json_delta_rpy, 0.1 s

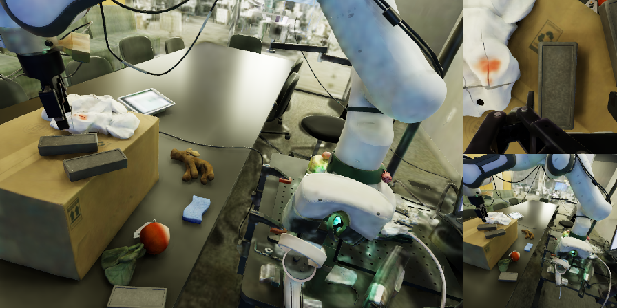R 689 181 353, -8 -14 -99, -63 77 -6, 76. Camera 190 656 678, 16 -84 -52, -95 -27 15

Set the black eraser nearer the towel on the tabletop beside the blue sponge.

{"arm": {"position": {"x": 1.5, "y": 1.6, "z": -1.5}, "rotation": {"roll": -0.2, "pitch": 0.1, "yaw": 0.3}}}
